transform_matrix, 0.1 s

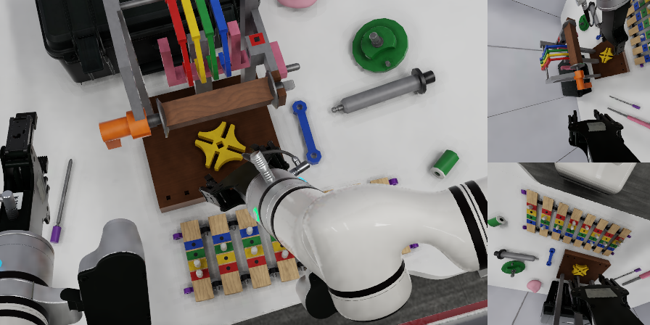R 354 9 99, 56 14 -82, -32 94 -6, 60. L 382 203 234, 87 -8 -48, -47 14 -87, 50. Camera 110 69 822, 32 -9 -94, -27 -96 0
right matrix: -0.764 -0.324 0.557 0.354 -0.301 0.944 0.135 0.009 -0.570 -0.065 -0.819 0.099; gripper: 0.060
left matrix: -0.139 -0.471 0.871 0.382 -0.987 0.140 -0.082 0.203 -0.083 -0.871 -0.484 0.234; gripper: 0.050

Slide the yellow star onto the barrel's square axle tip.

right matrix: -0.774 -0.292 0.563 0.360 -0.266 0.955 0.129 0.009 -0.575 -0.050 -0.817 0.094; gripper: 0.061
left gripper: 0.049
